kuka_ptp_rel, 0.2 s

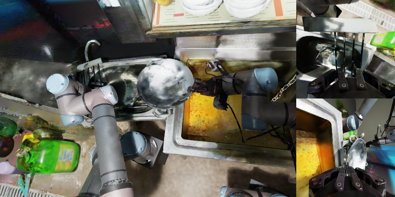R joints 107 -100 122 -123 -39 15, 304 142 203, -11 77 -63, -8 62 78, 6. L joints 132 -126 133 -110 -91 6, 136 599 136, 18 14 -97, -59 80 0, 36. Camera 0 1 1023, 23 33 -91, 41 -89 -22

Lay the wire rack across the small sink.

R: PTP_REL {A1 -0.81, A2 -0.46, A3 0.03, A4 1.42, A5 0.12, A6 -1.28}
R: GRIP(0.4)
L: PTP_REL {A1 -2.30, A2 -1.31, A3 1.08, A4 -0.02, A5 0.07, A6 -0.84}
L: GRIP(0.0)
